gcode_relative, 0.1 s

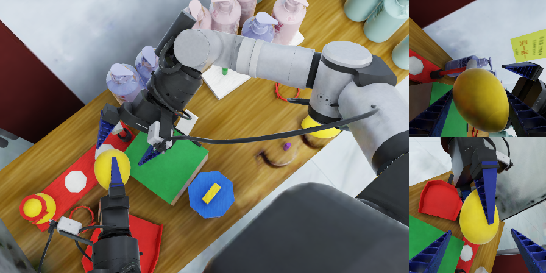R 400 29 255, -12 88 -45, 71 39 58, 100. L 391 67 238, 82 -49 -28, 7 -40 91, 79. Camera 173 -1 1135, 15 -14 -98, -68 -73 0

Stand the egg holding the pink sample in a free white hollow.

T1 G91 G1 X-1.7 Y-13.1 Z1.4 A-0.6 B-1.5 C0.9 S99.8
T2 G91 G1 X3.3 Y3.2 Z-4.6 A1.4 B3.3 C-0.2 S64.2
